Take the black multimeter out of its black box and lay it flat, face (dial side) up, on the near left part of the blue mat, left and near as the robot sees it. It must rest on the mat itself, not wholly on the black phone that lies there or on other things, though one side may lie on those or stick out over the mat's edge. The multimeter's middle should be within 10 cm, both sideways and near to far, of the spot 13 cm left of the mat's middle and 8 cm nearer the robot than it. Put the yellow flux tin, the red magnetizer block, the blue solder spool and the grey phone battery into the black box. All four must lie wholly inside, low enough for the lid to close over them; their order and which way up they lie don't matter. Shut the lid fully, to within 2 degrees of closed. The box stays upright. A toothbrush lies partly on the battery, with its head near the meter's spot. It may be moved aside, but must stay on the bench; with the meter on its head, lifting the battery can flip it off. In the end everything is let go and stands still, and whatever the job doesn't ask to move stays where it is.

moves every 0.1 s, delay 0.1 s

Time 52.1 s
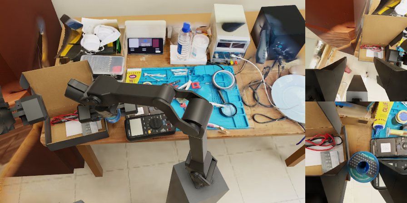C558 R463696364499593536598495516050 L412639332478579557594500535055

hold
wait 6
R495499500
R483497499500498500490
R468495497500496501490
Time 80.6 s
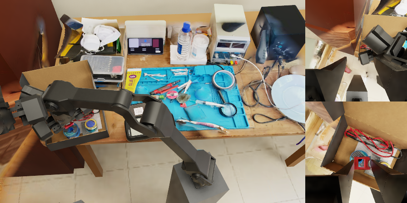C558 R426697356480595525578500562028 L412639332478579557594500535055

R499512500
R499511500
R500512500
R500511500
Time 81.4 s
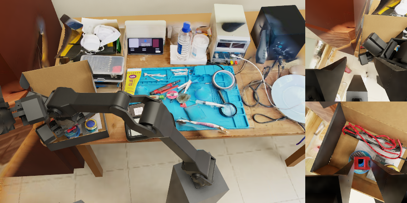C558 R426704356480595525578500562028 L412639332478579557594500535055

R500501500500500499515
hold
hold
hold
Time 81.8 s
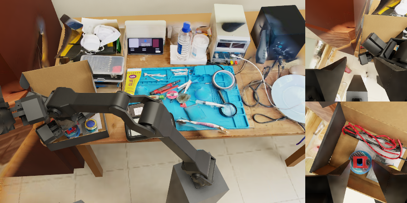C558 R426704356481595525578500562042 L412639332478579557594500535055

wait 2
R501495500
R501489500
R500485500
R499485500
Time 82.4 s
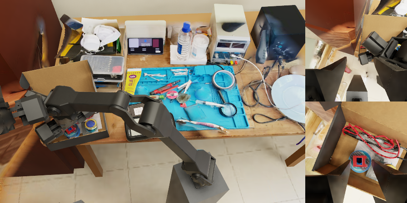C558 R426701356481595525578499562042 L412639332478579557594500535055

R500485500
R500486499
R500490499
R500496500
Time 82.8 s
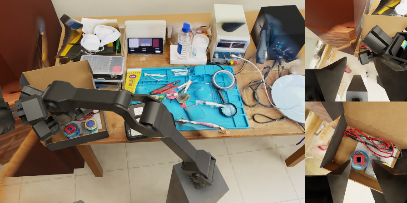C558 R426696356481595525578499562042 L412639332478579557594500535055

hold
hold
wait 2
R504497502
R515489507500503500500
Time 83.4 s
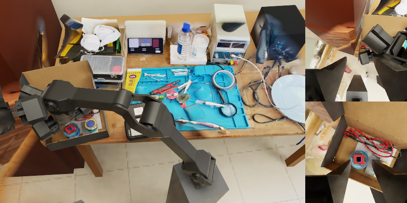C558 R426696356481595525578499562042 L412639332478579557594500535055

R531480512500507500500
R547473515499510500500
R561471516499512500500
R570471514500514500500
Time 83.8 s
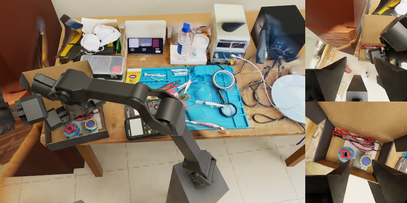C558 R443686361484595527585500552042 L412639332478579557594500535055

R576475509500515500500
R578480503500515499500
R574485499500514500500
R567492495500513500500
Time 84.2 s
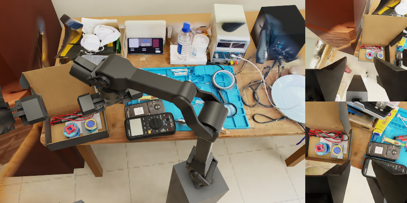C558 R474677362490595530594500534042 L412639332478579557594500535055

R556497493499511500500
R543499492499509500500
R525500494500505500500
R510500497
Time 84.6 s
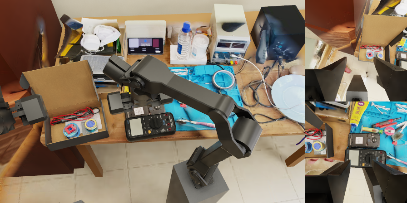C558 R491675359493595530598500522042 L412639332478579557594500535055

R502501500
hold
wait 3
L499499504
L499496514500501499500
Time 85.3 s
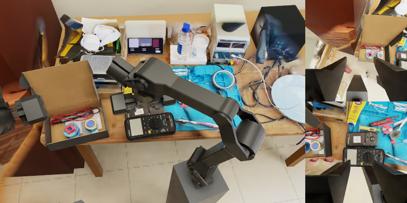C558 R492676359493595530598500521042 L412639332479579557594500535055

L498492529
L499490544499502499500
L501491556499503499500
L504495564498503499500
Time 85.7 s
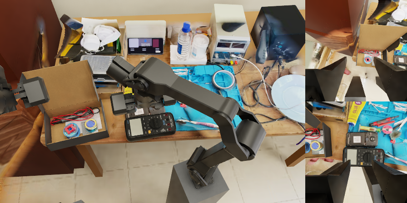C558 R492676359493595530598500521042 L412636348481580557595499532055

L508501570498503499500
L513508572499503499500
L517513569499503499500
L519517562
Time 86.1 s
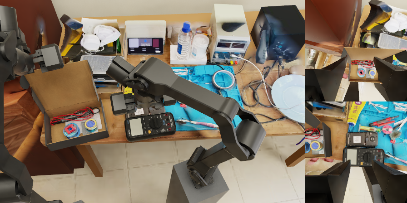C558 R492676359493595530598500521042 L418640376485582555596499528055

L518518552499502500500
L516516539
L510510523
L505503509
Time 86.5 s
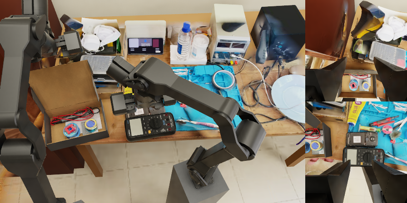C558 R492676359493595530598500521042 L425647392485583554597500526055

L500499502
hold
hold
hold
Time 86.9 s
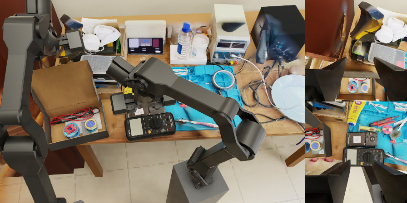C558 R492676359493595530598500521042 L425647393485582555596500526055

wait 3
L500506502498500499500
L500511503497500499500
L499515503496500499500
L500516503496501499500
L500515503496501499500
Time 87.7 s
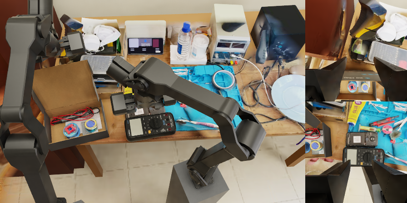C558 R492676359493595530598500521042 L425652393486585551596500527055

L500513502496500499500
L501508498
L502504494
L503500489
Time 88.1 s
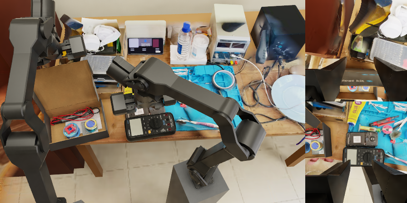C558 R492676359493595530598500521042 L425655393487587547597500526055

L504498486
L505498486
L504498486499500499500
L504499486
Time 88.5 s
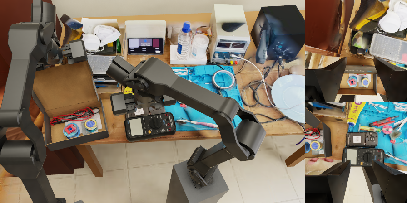C558 R492676359493595530598500521042 L427654387487587547597500526055

L503499489
L503501491503500501500
L503502492506500502500
L503506493511500503500
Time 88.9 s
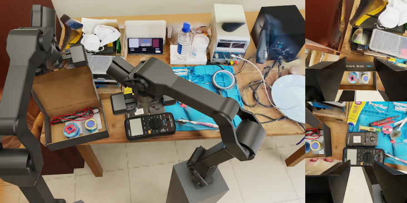C558 R492676359493595530598500521042 L428654383486585550597500526055

L502509495514500503500
L501511499513500503500
L500510501510500503500
L499510503506500502500
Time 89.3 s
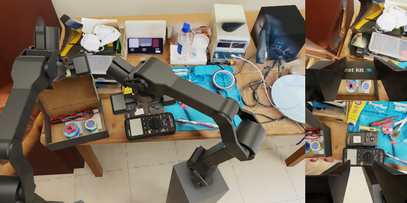C558 R492676359493595530598500521042 L428659382483574565597499526055

L499510505504500501500
L498511508
L497511509
L497512510
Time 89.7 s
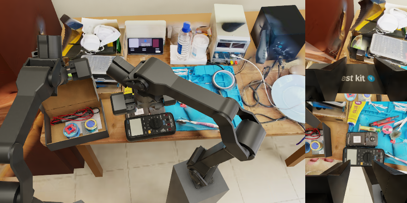C558 R492676359493595530598500521042 L427663385483572567596499526055

L498510508
L499510506
L499509505
L500507500
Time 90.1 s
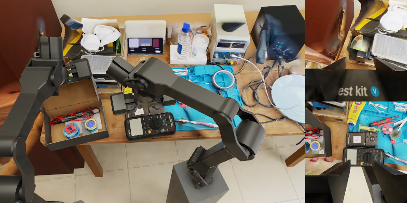C558 R492676359493595530598500521042 L427666387483572567597499526055

L502505494498500500500
L504503489
L504503487498500499500
L505504486497500499500
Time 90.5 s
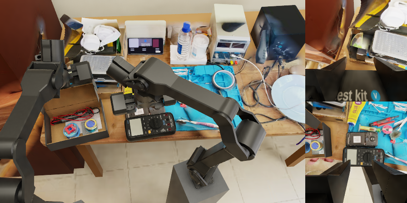C558 R492676359493595530598500521042 L428667384482573566597500526055

L505504485497500499500
L504504485497500499500
L503504489
L504505489498500499500
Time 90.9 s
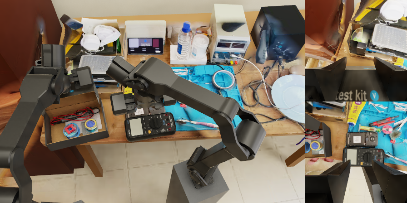C558 R492676359493595530598500521042 L429667378483575563597500526055

L505506487497500499500
L504507486497500499500
L503507488
L503507488498500500500
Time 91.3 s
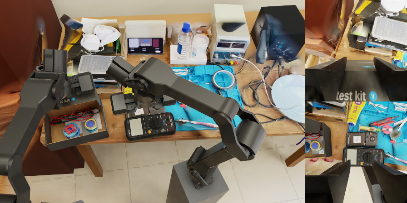C558 R492676359493595530598500521042 L430670373484578561597499526055

L504508487497500499500
L505508487
L504507489498500499500
L504507489498500499500
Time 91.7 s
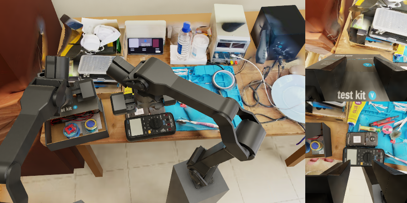C558 R492676359493595530598500521042 L432672369484579559597499526055

L504509489497500499500
L503510488
L503508490498500500500
L503509490498500500500
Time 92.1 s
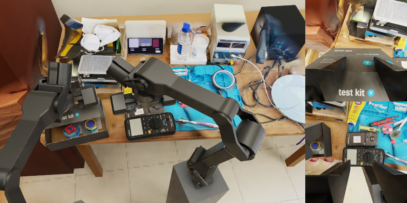C558 R492676359493595530598500521042 L433675364485581556596500526055

L503511490498500499500
L503512490497500499500
L503509491
L503510492498501499500
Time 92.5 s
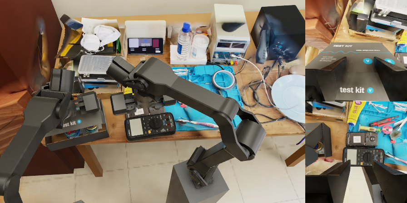C558 R492676359493595530598500521042 L434679360485583554596500526055

L503512491
L503513492497500499500
L503511493
L502511493498500499500
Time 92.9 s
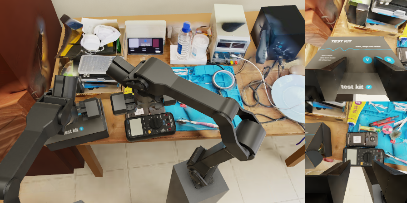C558 R492676359493595530598500521042 L435683357486585551597500526055

L502514493497500499500
L502514494
L502512495498500499500
L502513496498500499500
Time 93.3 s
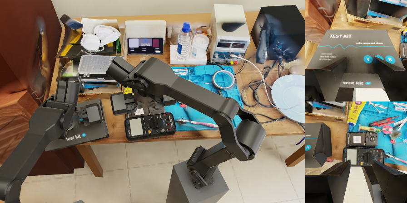C558 R492676359493595530598500521042 L435688354487586549597500526055

L502512496498500499500
L502515496497500499500
L501515497497500499500
L501515497
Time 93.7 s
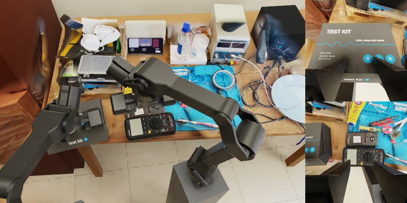C558 R492676359493595530598500521042 L436693353488588546596500526055

L501513497498500499500
L501512498
L501511500
L500512499
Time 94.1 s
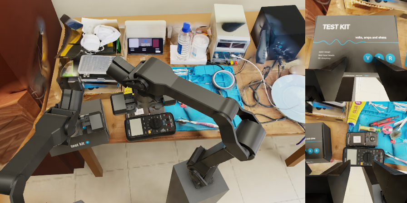C558 R492676359493595530598500521042 L436698352488589544597500526055

L500510499
L500507499
L501503500
hold
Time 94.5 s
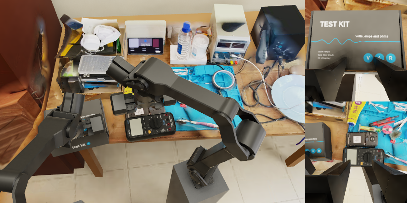C558 R492676359493595530598500521042 L436700352488589545596499526055

L500495499499500500515
L500489499499500500515
L500485500500500500506
L500485500
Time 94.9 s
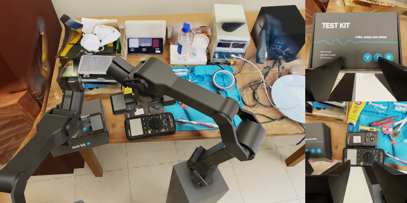C558 R492676359493595530598500521042 L436697352488589544596500526068

L500485500
L500486499
L500492500
L500497500
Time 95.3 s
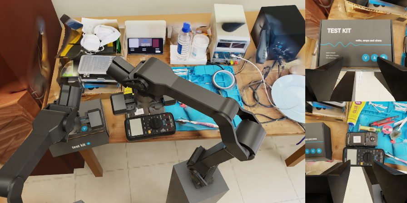C558 R492676359493595530598500521042 L436692352488589544596500526069

hold
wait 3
L500496497
L501484490
L501470481
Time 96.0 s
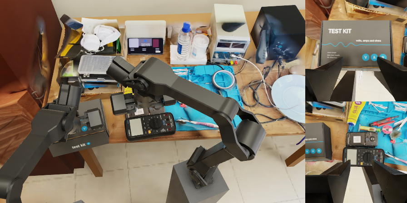C558 R492676359493595530598500521042 L436689350488589544596500526069

L500461473
L498460468
L498466469
L499479478
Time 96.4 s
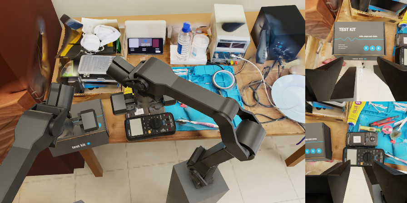C558 R492676359493595530598500521042 L435674339488589544596500526069

L500491490
L500498498
hold
hold
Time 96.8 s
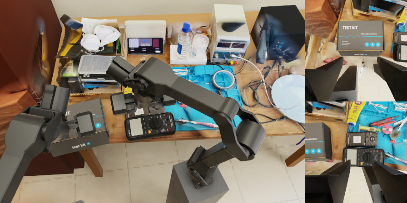C558 R492676359493595530598500521042 L435672337488589544596500526069

hold
hold
hold
hold
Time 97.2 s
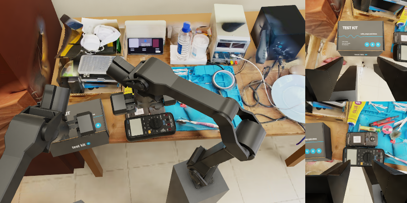C558 R492676359493595530598500521042 L435672337488589544596500526069

hold
hold
hold
hold
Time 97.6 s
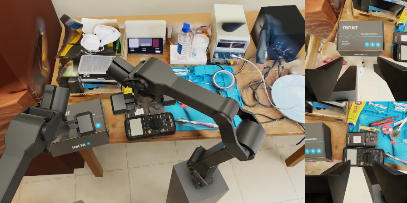C558 R492676359493595530598500521042 L435672337488589544596500526069

hold
hold
hold
hold
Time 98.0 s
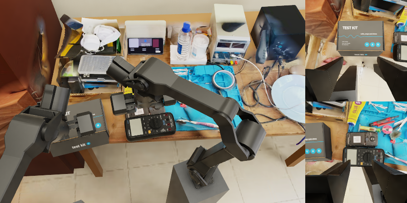C558 R492676359493595530598500521042 L435672337488589544596500526069

done
